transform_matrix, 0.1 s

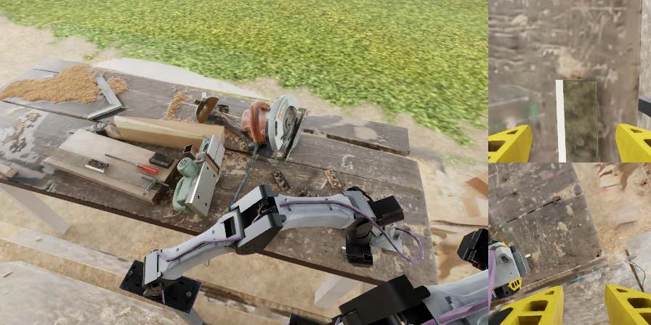R 203 -435 266, 47 -13 -87, -27 -96 -1, 29. L 254 -286 41, 4 -38 -92, -100 -7 -2, 59. Camera -107 -44 777, 60 19 -78, 30 -95 0
right matrix: 0.839 -0.274 0.470 0.203 -0.243 -0.962 -0.126 -0.435 0.487 -0.008 -0.874 0.266; gripper: 0.029
left matrix: 0.055 -0.998 0.040 0.254 -0.922 -0.066 -0.380 -0.286 0.382 -0.016 -0.924 0.041; gripper: 0.059

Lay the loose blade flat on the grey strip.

right matrix: 0.839 -0.273 0.471 0.203 -0.242 -0.962 -0.126 -0.435 0.487 -0.008 -0.873 0.266
left matrix: 0.073 -0.997 0.035 0.253 -0.937 -0.080 -0.341 -0.282 0.342 -0.008 -0.939 0.013; gripper: 0.060
